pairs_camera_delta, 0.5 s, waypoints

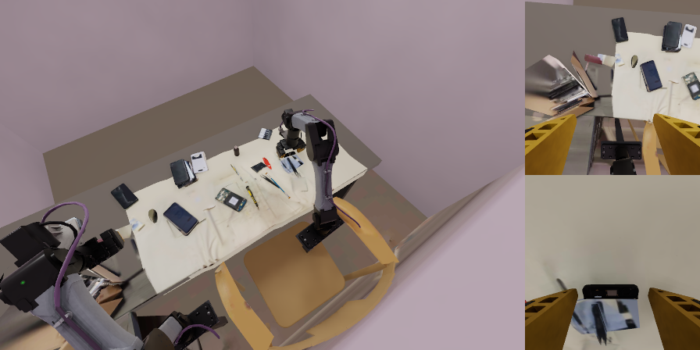R 142 -113 1156, 0 53 85, 93 -31 20, 83. L -453 208 609, -27 13 95, 80 -51 30, 93. Camera 939, 0 -52 -85

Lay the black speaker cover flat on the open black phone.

R: position x=+1 y=+2 z=+1 rotation rx=-0.3 ry=-0.1 rz=-0.4 grip=-11
